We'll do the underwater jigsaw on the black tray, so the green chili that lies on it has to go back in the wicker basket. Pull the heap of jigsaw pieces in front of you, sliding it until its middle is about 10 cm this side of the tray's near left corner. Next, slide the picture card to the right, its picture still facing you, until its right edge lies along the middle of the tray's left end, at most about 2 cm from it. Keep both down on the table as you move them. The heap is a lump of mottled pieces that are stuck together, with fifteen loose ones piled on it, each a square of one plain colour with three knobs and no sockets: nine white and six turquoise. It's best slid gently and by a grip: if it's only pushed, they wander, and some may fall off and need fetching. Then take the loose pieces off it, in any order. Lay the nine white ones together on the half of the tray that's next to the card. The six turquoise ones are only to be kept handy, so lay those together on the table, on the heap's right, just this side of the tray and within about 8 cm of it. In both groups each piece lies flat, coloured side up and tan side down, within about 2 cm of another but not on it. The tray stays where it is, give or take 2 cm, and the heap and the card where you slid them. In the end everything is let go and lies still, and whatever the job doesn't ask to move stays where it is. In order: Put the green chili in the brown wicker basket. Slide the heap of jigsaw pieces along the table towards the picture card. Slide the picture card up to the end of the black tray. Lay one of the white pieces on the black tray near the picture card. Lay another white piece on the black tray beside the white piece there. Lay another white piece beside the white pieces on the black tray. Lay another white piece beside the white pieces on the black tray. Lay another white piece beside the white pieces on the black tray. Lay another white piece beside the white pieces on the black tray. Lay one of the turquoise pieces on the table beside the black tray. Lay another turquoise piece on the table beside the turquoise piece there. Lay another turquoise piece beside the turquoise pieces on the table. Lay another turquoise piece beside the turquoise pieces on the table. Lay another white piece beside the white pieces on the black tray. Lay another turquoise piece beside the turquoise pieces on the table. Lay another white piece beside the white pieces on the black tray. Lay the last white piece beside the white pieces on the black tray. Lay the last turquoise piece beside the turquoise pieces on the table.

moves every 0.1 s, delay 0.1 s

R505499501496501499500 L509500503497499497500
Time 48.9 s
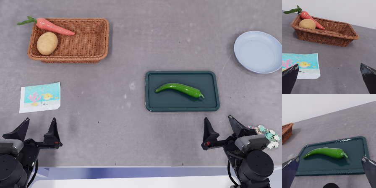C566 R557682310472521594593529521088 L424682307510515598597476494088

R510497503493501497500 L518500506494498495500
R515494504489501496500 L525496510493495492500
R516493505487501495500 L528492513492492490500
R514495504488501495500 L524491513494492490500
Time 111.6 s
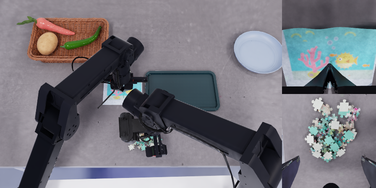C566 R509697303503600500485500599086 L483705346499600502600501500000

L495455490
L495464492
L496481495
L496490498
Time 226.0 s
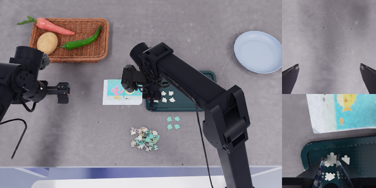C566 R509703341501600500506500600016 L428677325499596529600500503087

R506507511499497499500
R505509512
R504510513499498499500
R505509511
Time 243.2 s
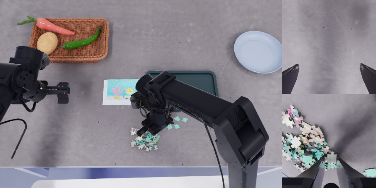C566 R511709307495595470571524566016 L428677325499596529600500503087

hold
hold
R500497501500500500509
R500494502
R500495502
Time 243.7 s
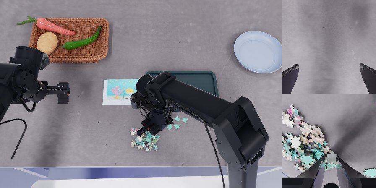C566 R511708308495595470571524566016 L428677325499596529600500503087

R501497500
R501498500
R501498500
R500498500
R500498500
R500498500
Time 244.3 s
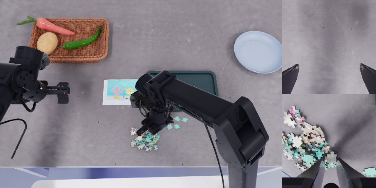C566 R511708308495595470571524566016 L428677325499596529600500503087

hold
hold
R500495501
R501491503
R503491512502498500500
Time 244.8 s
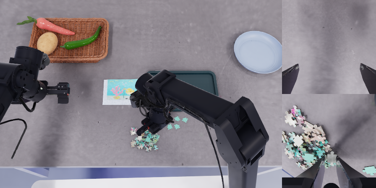C566 R511707308496595470571524566016 L428677325499596529600500503087

R506493520503497499500
R509497530505495498500
R512501534506494497500
R512502533507493497500
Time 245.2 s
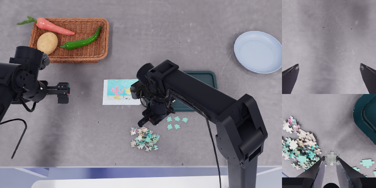C566 R512704316496597475568521570016 L428677325499596529600500503087

R512502534507493497500
R511502536506493498500
R511503535506494498500
R511504534506494497500
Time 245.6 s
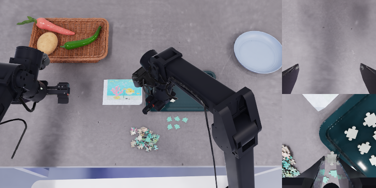C566 R515703330499599483563514576016 L428677325499596529600500503087

R510504534506493497500
R510504532506494498500
R508503520504496498500
R506506516503497498500
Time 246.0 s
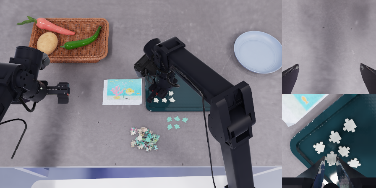C566 R518704341501600491558507581016 L428677325499596529600500503087

R505508517503497498500
R504509516503497499500
R505507515503498499500
R504506513502498499500
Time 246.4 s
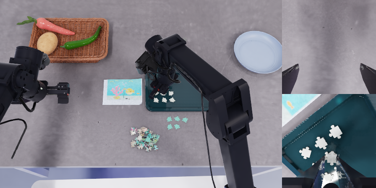C566 R519705346502600494555504584016 L428677325499596529600500503087

R503506511502498499500
R503507509
R502505507
R502507506501499499500
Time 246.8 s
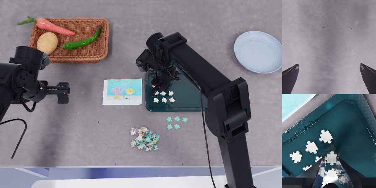C566 R520706350503600496553502585016 L428677325499596529600500503087

R502509506
R502509506
R502507504501500499514
R501504503501500500505
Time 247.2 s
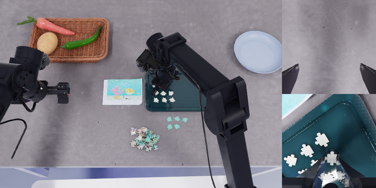C566 R520708351503600496552501585021 L428677325499596529600500503087

R500503502
R500502502
R501502502
R501502501
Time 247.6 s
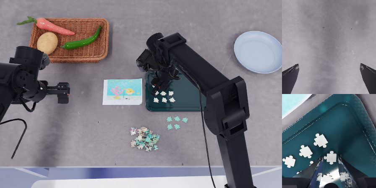C566 R520708351503600497552501585021 L428677325499596529600500503087

R500502501
R500502500
hold
hold
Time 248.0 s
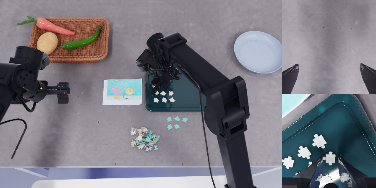C566 R520709351503600497552501585021 L428677325499596529600500503087

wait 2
R500496500
R500492500
R497490490500499500500
R494491480500497501500
R490492470500496502500
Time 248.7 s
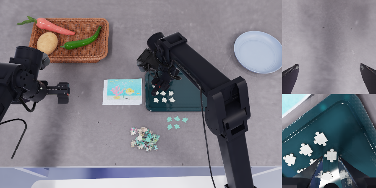C566 R520707350503600497551501586021 L428677325499596529600500503087

R486493467500495504500
R486494467500495504500
R486494467500495504500
R486495466500495504500
